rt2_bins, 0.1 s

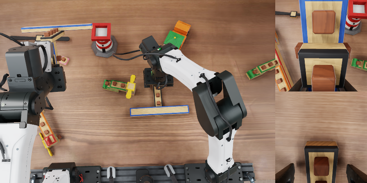R 343 -69 19, 0 0 -100, 2 -100 0, 61. L 300 257 268, 64 6 -77, 5 -100 -3, 31. Camera 27 25 885, 31 -2 -95, -3 -100 1

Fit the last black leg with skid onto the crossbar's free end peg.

0 128 128 128 128 128 128 206 128 128 128 128 128 128 255
